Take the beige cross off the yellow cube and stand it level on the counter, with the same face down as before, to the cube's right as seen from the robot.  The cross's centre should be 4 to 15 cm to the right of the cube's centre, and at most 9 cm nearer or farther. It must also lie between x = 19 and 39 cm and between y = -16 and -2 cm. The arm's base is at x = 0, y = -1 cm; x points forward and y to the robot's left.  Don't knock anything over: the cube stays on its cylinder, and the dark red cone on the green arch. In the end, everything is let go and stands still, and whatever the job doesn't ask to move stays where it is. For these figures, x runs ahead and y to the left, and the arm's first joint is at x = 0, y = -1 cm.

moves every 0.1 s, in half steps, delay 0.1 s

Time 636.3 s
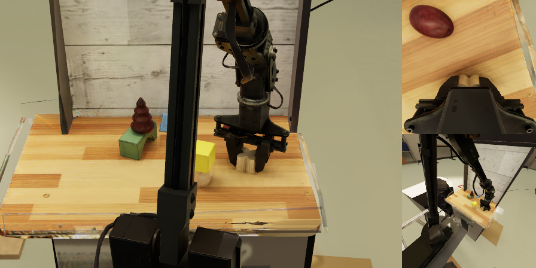C535 R516626418500600501408500539037

hold
R500496503
hold
R500496503
R500480503500500500513
R499462502500500500513
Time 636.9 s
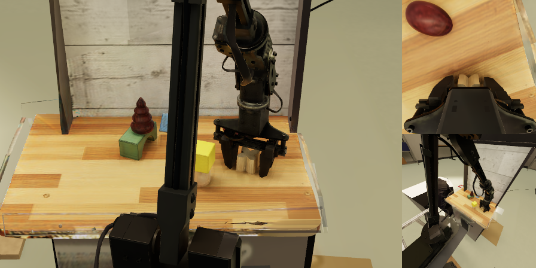C535 R516626418500600500408500539047

R499438502501500498508
R502416501
R503416502
R504418505
R503452502
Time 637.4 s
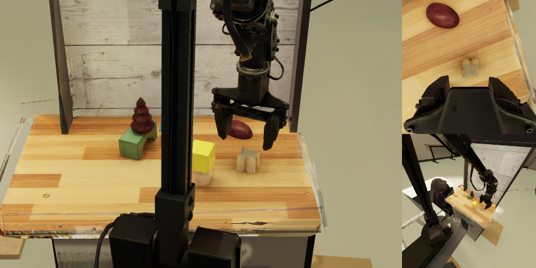C535 R515610418499600500408499538051

R505478504
R504494498
R504494498
R504496498
R504494498
R503496500
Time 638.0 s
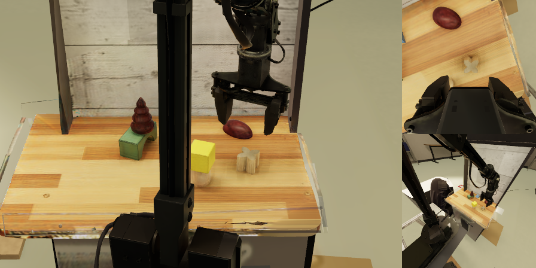C535 R515608418499600500407499538051

R502496501
hold
hold
hold
hold
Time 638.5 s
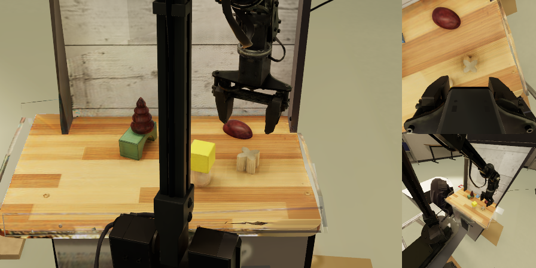C535 R515608418500600500408500538051

hold
hold
hold
hold
hold
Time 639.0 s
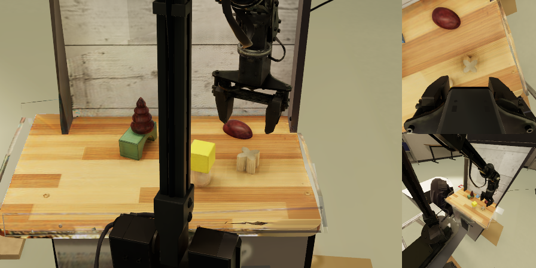C535 R515608418500600500408500538051

hold
hold
hold
hold
hold
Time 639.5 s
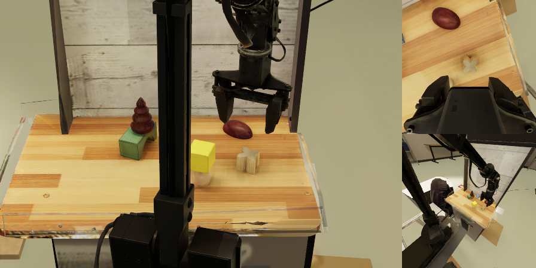C535 R515608418500600500408500538051

done
